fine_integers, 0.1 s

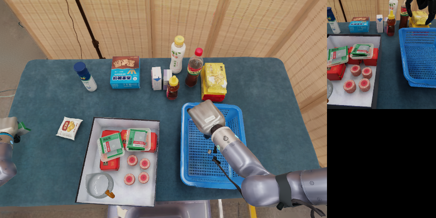R 402 -184 216, -5 14 -99, 92 39 1, 69, tips -22 81 126, -36 138 136, -34 80 85, -48 80 71, -62 79 58. L 493 528 66, -7 16 -99, 96 27 -2, 5, tips -9 95 107, 8 108 136, 19 78 94, 34 77 79, 51 79 68. Camera 199 -22 831, 41 -7 -91, -12 -99 2
40249,-18394,21552,-16613,-25222,-1421,6904,-2219,8092,12613,-3562,13782,13584,-3446,8021,8526,-4826,8007,7104,-6153,7925,5758,49267,52831,6566,-18088,-23784,-1249,504,-869,9478,10661,814,10831,13611,1918,7807,9446,3416,7722,7890,5088,7887,6838

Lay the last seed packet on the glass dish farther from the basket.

40127,-19189,21706,-17201,-24707,-1516,7515,-2192,8161,12544,-3562,13773,13584,-3446,8021,8526,-4826,8007,7103,-6153,7925,5757,49359,52893,6761,-18078,-23805,-1325,0,-866,9473,10687,814,10835,13613,1916,7807,9438,3415,7722,7890,5088,7887,6838
